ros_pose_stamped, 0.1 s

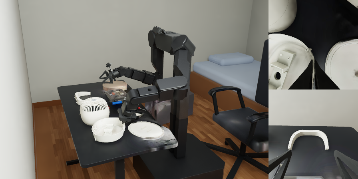R 438 -240 141, 94 -3 -34, -2 -100 3, 99. L 454 325 51, 11 -51 -85, -99 4 -16, 3. Camera 908 1746 802, -32 -88 -34, -94 35 0
right_pose: {position: {x: 0.4380, y: -0.2403, z: 0.1415}, orientation: {x: 0.819, y: 0.001, z: 0.573, w: 0.018}}
right_gripper: {position: 0.0991}
left_pose: {position: {x: 0.4540, y: 0.3246, z: 0.0514}, orientation: {x: 0.652, y: -0.709, z: 0.234, w: 0.134}}
left_gripper: {position: 0.0033}

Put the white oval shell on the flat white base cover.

right_pose: {position: {x: 0.4370, y: -0.2384, z: 0.1400}, orientation: {x: 0.820, y: 0.001, z: 0.573, w: 0.018}}
right_gripper: {position: 0.0989}
left_pose: {position: {x: 0.4618, y: 0.3309, z: 0.0754}, orientation: {x: 0.648, y: -0.711, z: 0.246, w: 0.119}}
left_gripper: {position: 0.0000}
